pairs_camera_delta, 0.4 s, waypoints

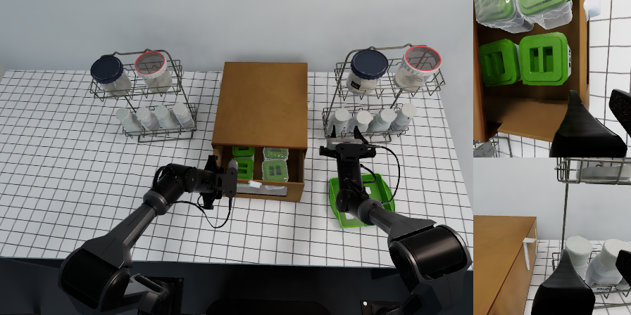R 307 -76 838, 10 -85 52, 99 5 -12, 53. L -40 77 855, 38 15 91, -8 99 -13, 35. Camera 915, -9 -45 -89

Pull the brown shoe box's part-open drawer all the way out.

R: grip=+1 | L: position x=-6 y=+51 z=-26 rotation rx=+0.9 ry=-0.1 rz=+0.1 grip=-1
